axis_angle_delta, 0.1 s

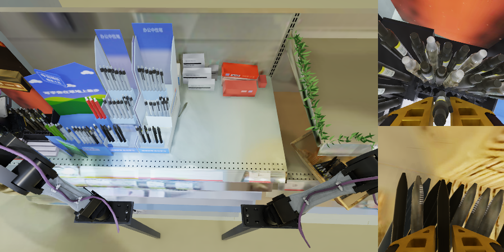R 209 -666 29, 51 -32 -80, -71 -68 -19, 10. L 283 632 293, 58 12 -81, 25 -97 3, 10. Camera -121 -28 1033, 48 3 -88, 3 -100 -2

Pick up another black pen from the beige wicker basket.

right position: -0.3 0.7 -0.4; rotation: 0.94 0.33 0.00 1.6; gripper: 0.0
left position: 0.2 1.0 -1.2; rotation: 0.00 0.88 0.47 1.1; gripper: 0.0
